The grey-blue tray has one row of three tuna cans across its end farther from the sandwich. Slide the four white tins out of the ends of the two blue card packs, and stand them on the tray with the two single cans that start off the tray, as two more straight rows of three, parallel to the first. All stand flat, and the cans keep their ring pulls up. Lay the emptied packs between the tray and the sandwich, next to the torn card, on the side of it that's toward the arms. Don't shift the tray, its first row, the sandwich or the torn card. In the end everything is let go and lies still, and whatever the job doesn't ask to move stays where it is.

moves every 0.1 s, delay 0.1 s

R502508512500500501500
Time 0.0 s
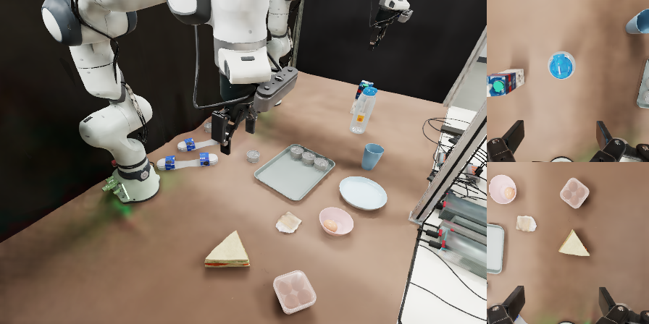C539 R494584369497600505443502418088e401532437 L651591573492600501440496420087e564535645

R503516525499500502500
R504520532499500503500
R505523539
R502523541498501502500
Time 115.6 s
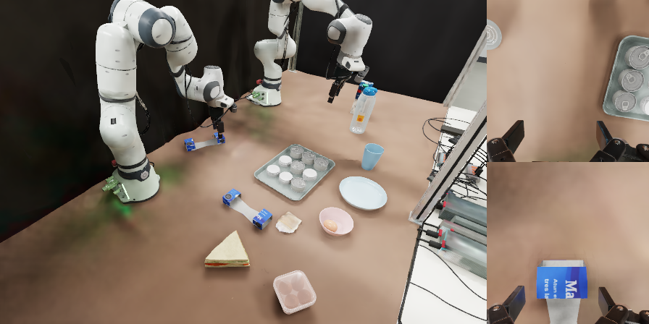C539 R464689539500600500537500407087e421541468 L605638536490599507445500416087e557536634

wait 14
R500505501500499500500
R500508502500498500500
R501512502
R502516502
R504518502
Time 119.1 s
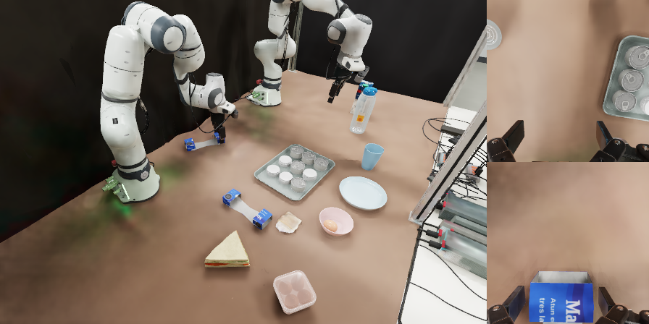C539 R465698540500600500538500408087e428545471 L605638536490599507445500416087e557536634

hold
hold
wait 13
R500499499500500500460
R500499499500500500460
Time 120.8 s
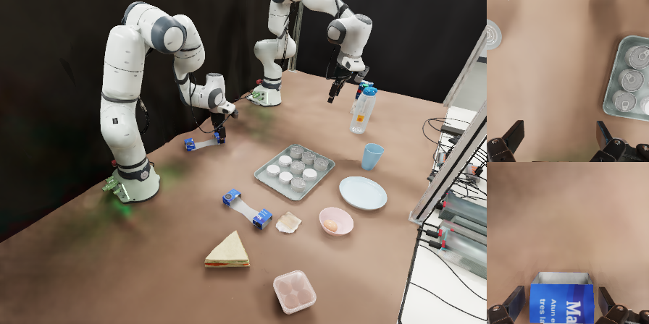C539 R465698540500600500538500408087e428545471 L605638536490599507445500416087e557536634

R500499499500500500460
R499499499500500500460
R499500499500500500460
R499500499500500500460
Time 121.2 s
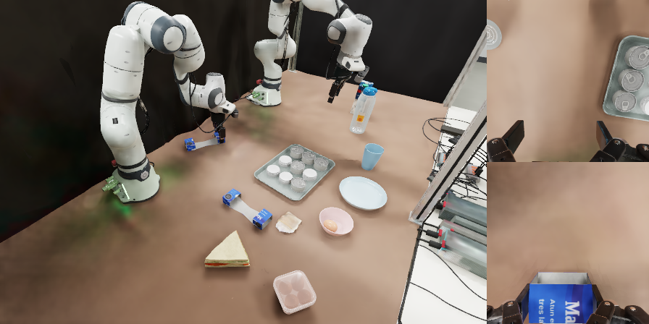C539 R466697540500600500538500408070e428545471 L605638536490599507445500416087e557536634

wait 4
R500496500
R500492500
R499486500
R499481499
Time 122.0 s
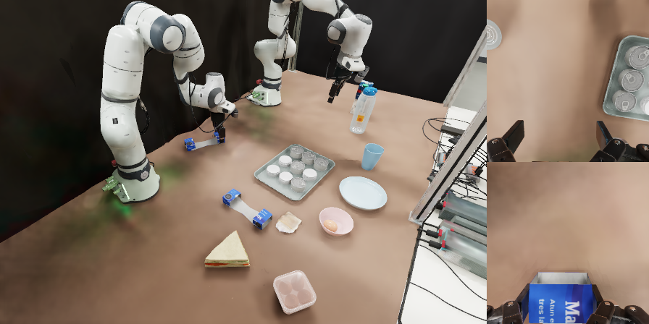C539 R466697540501600500539500408070e427545471 L605638536490599507445500416087e557536634

R499471497
R499462495
R506464482499503502490
R512469470499506502490
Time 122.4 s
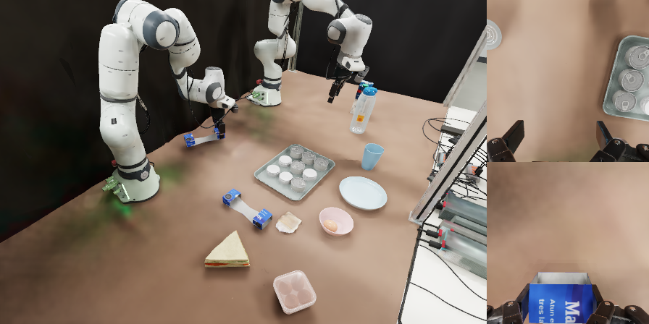C539 R466689540501600500537500407070e422541468 L605638536490599507445500416087e557536634

R514479466499506501490
R516488462500508502490
R516494461500509502490
R515497466501508502490
